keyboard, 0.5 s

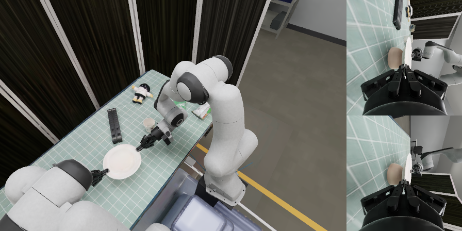R -191 961 489, -76 25 -60, -20 -97 -15, 3. L -353 964 357, 76 25 60, 20 -97 15, 4. Camera 1049, 0 80 60, 100 0 0

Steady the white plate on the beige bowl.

R> f4 w1 L> f6 x1
